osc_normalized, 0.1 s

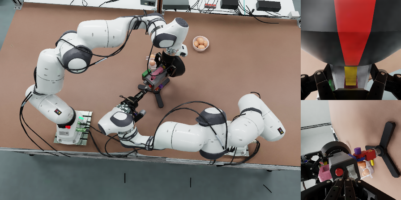R 157 53 229, 76 -55 -35, -11 42 -90, 0. L 286 -35 235, -21 19 -96, -66 -75 0, 75. Camera -302 10 1276, 36 1 -93, 6 -100 1

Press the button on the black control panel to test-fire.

[0.000, 0.001, 0.003, 0.000, 0.000, 0.000, 1.00, 0.000, 0.000, 0.000, 0.000, 0.000, 0.000, 0.21]
